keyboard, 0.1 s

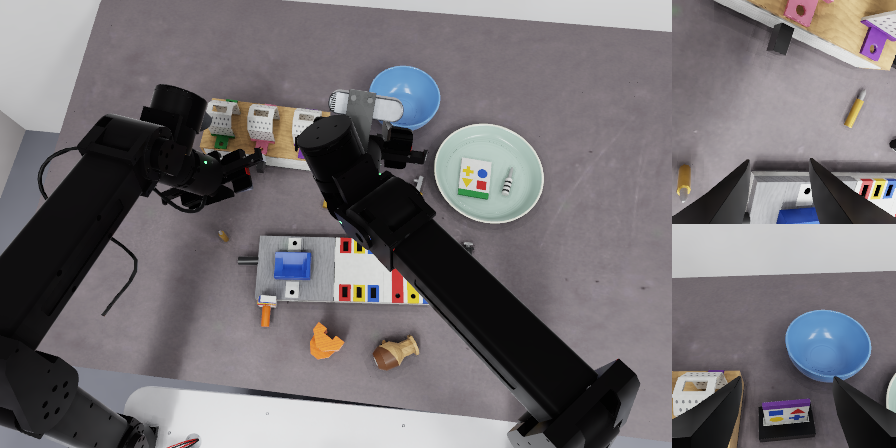R 42 557 336, 12 50 86, 99 1 -14, 56. L -154 652 270, 34 93 17, 90 -37 21, 35. Camera 763, 0 95 31, 100 0 0

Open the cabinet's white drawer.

L> d2 f4 w6 i3 e2 j3 x1
